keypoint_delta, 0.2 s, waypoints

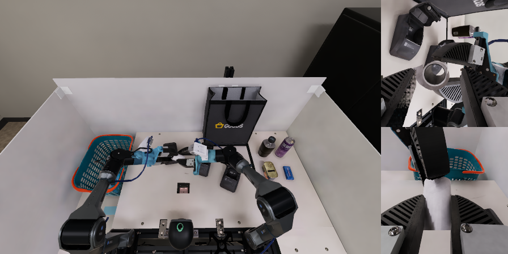R -51 691 390, -94 33 12, 10 -9 99, 26. L -84 675 385, 84 45 31, 47 -88 0, 52. Camera 1063, 0 76 64, 100 0 0

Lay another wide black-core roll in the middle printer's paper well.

R510501499505503530500507479 L500500501502496500498504501
